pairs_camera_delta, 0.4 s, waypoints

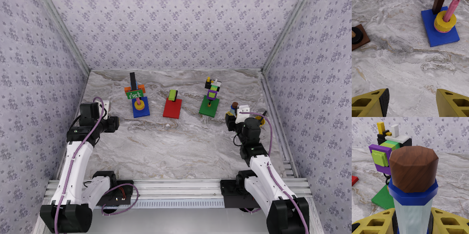R 270 -20 919, -13 -66 74, 99 -12 7, 27. L -301 17 876, 2 -17 99, 100 1 -2, 47. Camera 957, -1 -50 -86

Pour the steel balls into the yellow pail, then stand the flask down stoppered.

R: position x=+37 y=-58 z=+9 rotation rx=+1.7 ry=+4.1 rz=+8.0 grip=-13 | L: position x=-8 y=+5 z=-10 rotation rx=-0.3 ry=-1.5 rz=-2.3 grip=+1
